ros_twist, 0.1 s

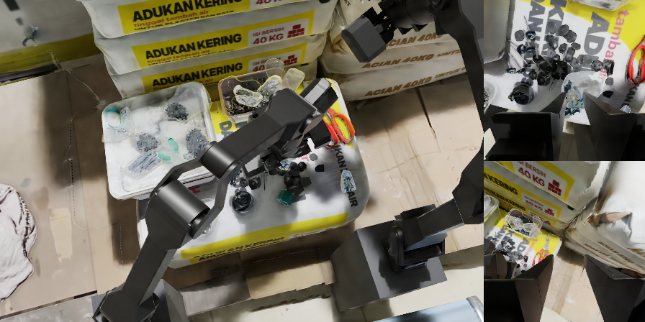R 350 -271 379, 52 0 -85, 37 -90 23, 39. L 250 -90 99, 8 -1 -100, 19 -98 3, 19. Camera -86 79 1025, 35 -9 -93, -25 -97 0

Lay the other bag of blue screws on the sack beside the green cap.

right_twist: {linear: {x: 0.000, y: 0.000, z: 0.000}, angular: {x: 0.00, y: 0.00, z: 0.00}}
right_gripper: {position: 0.040}
left_twist: {linear: {x: -0.209, y: -0.203, z: -0.166}, angular: {x: 0.08, y: -0.16, z: -1.06}}
left_gripper: {position: 0.013}
